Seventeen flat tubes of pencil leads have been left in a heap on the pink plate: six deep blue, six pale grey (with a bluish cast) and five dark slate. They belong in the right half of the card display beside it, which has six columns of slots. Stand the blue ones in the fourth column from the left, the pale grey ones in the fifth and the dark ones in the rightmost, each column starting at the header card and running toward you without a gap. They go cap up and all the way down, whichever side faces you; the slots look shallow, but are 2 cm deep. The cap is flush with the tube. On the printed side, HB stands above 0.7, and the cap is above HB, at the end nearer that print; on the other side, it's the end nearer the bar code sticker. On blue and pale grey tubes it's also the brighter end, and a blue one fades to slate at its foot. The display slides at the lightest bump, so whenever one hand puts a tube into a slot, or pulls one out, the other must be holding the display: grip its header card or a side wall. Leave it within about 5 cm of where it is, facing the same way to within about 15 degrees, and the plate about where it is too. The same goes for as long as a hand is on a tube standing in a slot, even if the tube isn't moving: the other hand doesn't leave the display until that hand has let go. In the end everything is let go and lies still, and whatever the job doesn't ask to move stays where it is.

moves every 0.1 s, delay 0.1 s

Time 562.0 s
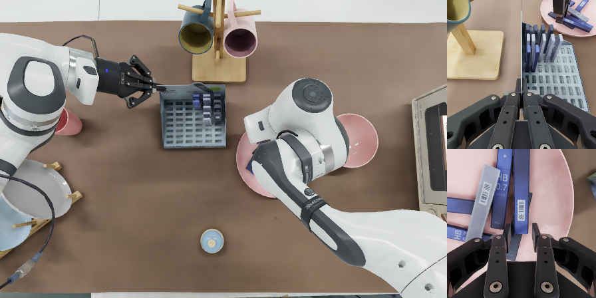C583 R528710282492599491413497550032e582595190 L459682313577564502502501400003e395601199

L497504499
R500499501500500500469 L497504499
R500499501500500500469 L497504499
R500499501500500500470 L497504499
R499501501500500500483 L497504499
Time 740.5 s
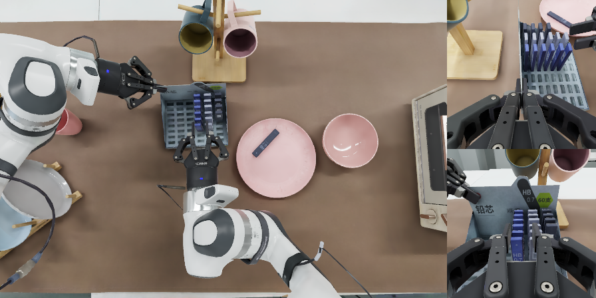C583 R483684291495525597600503505032e561595174 L460682313577564501502500400003e395601199

R497505498 L496502501
R497503500 L496502501
R497503501 L496502501
R498502501 L496502501
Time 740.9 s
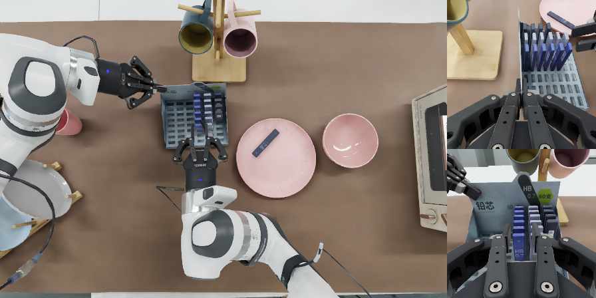C583 R483685290495527596600502504032e561595174 L460682313577564501502500400003e395601199

R499493490499500498500 L496502501
R499484478497499496500 L496502501
R501477474492497490500 L496502501
R504471472488495486500 L496502501
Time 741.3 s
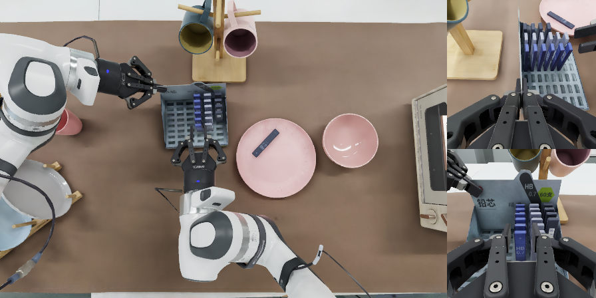C583 R482685288496530595600499504032e562594173 L460682313577564501502500400003e395601199

R512472478487493483500 L496502501
R519477483488491481500 L496502501
R526486488488490480500 L496502501
R530494491488490479500 L496502501
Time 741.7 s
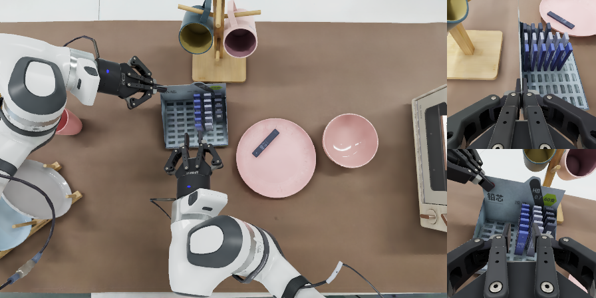C583 R480677283496543590598483513032e566590170 L460682313577564501502500400003e395601199

R532497492488489479500 L496502501
R531498493489488479500 L496502501
R531499493489487480500 L496502501
R532499493489487480500 L496502501
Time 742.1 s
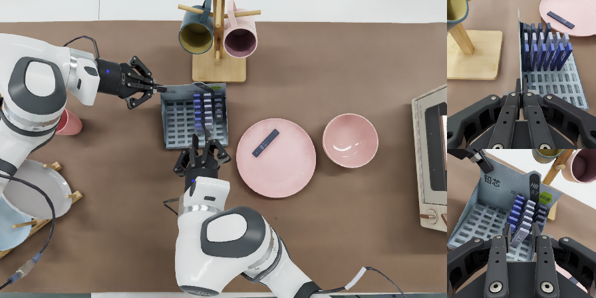C583 R485677283496555584589464528032e571587169 L460682313577564501502500400003e395601199

R532500492489486480500 L496502501
R532501492489485481500 L496502501
R532503492489485481500 L496502501
R533504492489485482500 L496502501
